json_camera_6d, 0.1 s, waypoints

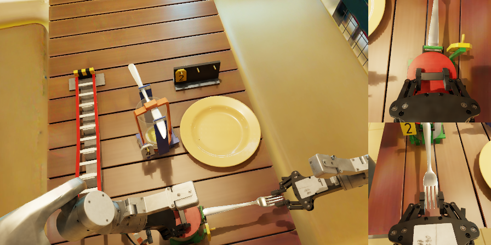R 224 177 746, -85 40 36, -18 -84 52, 21. L -7 211 710, 61 22 76, 27 84 -47, 34. Camera 809, 0 -50 -87
{"right": {"position": [0.224, 0.177, 0.746], "rotation": [-0.504, -0.374, -0.779, -0.176, -0.838, 0.517], "gripper": 0.021}, "left": {"position": [-0.007, 0.211, 0.710], "rotation": [0.741, -0.495, -0.454, 0.274, 0.840, -0.468], "gripper": 0.034}}

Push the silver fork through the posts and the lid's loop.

{"right": {"position": [0.217, 0.177, 0.741], "rotation": [-0.482, -0.376, -0.792, -0.187, -0.839, 0.512], "gripper": 0.000}, "left": {"position": [-0.007, 0.211, 0.710], "rotation": [0.736, -0.505, -0.452, 0.285, 0.835, -0.470], "gripper": 0.001}}
